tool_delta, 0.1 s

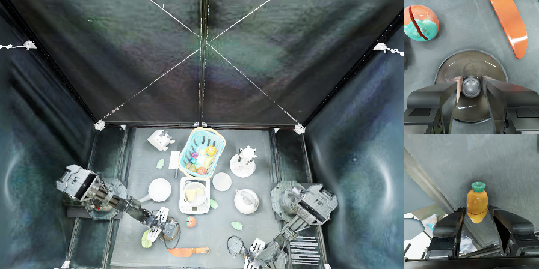R 259 1225 -50, 0 100 1, 48 -1 88, 38. L -136 1225 73, 44 88 -20, -40 -1 -92, 24. Camera 1255, 2 90 43, 100 -2 0

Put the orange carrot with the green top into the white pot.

R500500500500500500488 L500500500500500500490
